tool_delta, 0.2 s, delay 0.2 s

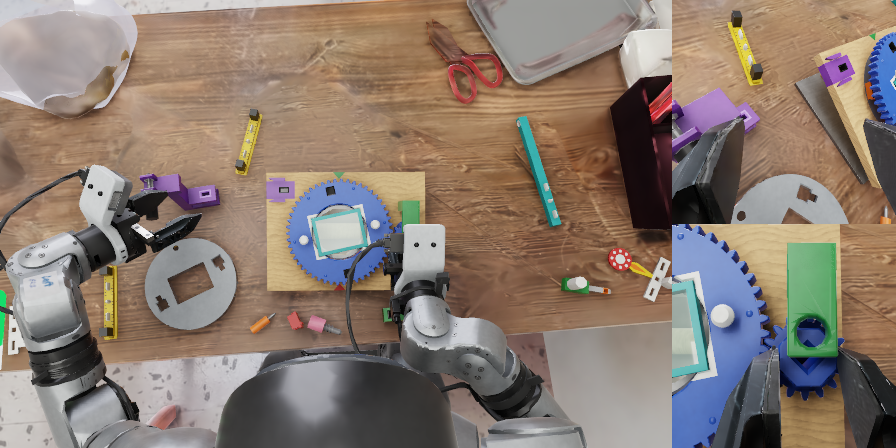R 103 650 135, 0 65 76, 100 0 1, 30. L -212 603 174, 62 53 58, 78 -33 -53, 67. Camera 737, 0 97 24, 100 0 0

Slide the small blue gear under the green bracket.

R510501505500500501470 L500500500500500500501
